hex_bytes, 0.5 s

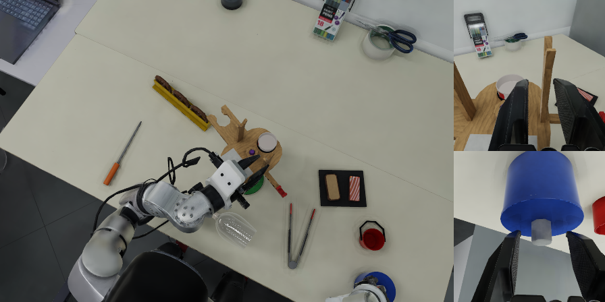R 331 861 -29, 53 83 18, -31 -1 95, 39. L 65 685 206, 78 16 61, 61 0 -79, 20. Camera 940, 0 95 32, 100 0 0

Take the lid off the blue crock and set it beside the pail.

80580686C80080080081272067B5FA72C83EB12C00
